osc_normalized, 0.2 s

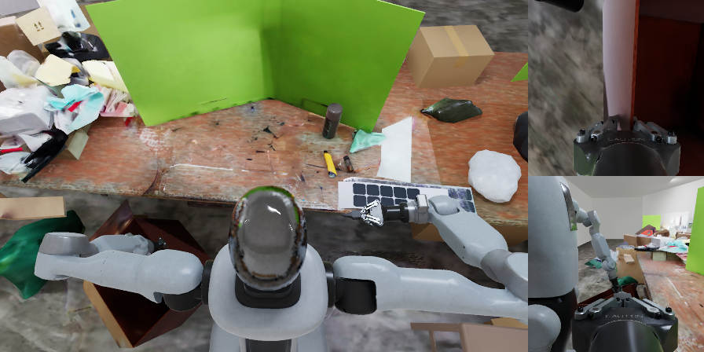R 260 -248 960, 2 98 -21, 100 -2 0, 0. L 286 481 505, 33 -8 -94, -67 68 -29, 16. Camera -161 -5 1913, 51 2 -86, 2 -100 -1

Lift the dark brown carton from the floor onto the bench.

[0.000, 0.000, 0.000, 0.000, 0.000, 0.000, 0.99, -0.051, 0.028, 0.133, 0.004, -0.001, 0.107, 1.00]
